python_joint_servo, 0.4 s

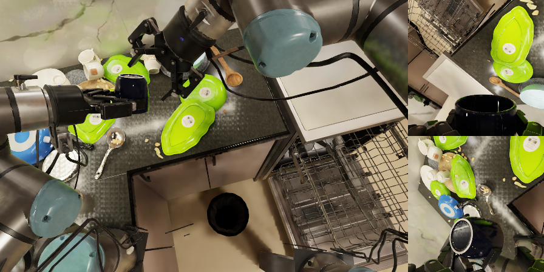R joints 109 -91 96 -99 -45 -135, 361 162 390, -19 68 -71, -46 -70 -55, 87. L joints 70 -130 143 -153 -113 -9, 350 208 339, 53 -61 -59, 49 79 -38, 76. Camera 77 -10 771, 41 10 -91, 11 -99 -6
right.servo_j([1.909, -1.592, 1.677, -1.720, -0.788, -2.364])
right.gripper.move(0.087)
left.servo_j([1.230, -2.264, 2.491, -2.670, -1.981, -0.163])
left.gripper.move(0.076)

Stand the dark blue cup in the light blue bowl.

right.servo_j([1.942, -1.653, 1.810, -2.008, -0.884, -2.571])
left.servo_j([1.230, -2.265, 2.496, -2.673, -1.981, -1.170])
left.gripper.move(0.036)
